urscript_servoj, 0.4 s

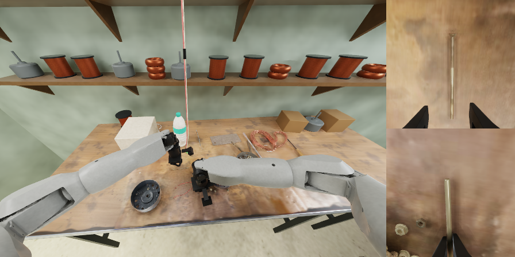R joints -65 -29 96 106 31 19 86, 428 6 12, 3 -14 -99, -18 97 -14, 5. L joints 54 48 -69 -100 -8 54 74, 554 151 69, 3 -14 -99, -99 -13 -1, 35. Torso joints -67. Base. Camera 155 62 672, 77 0 -64, 0 -100 0
servoj([-1.1388, -0.5126, 1.6842, 1.8481, 0.5440, 0.3367, 1.5017]) # right
rq_move(240) # right
servoj([0.9339, 0.8400, -1.1996, -1.7522, -0.1333, 0.9415, 1.2876]) # left
rq_move(157) # left
set_torso([-0.067])
set_base([0.000, 0.000, 0.0000])

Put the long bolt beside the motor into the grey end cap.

servoj([-1.1391, -0.5210, 1.6823, 1.8708, 0.5390, 0.3153, 1.5192]) # right
rq_move(255) # right
rq_move(154) # left
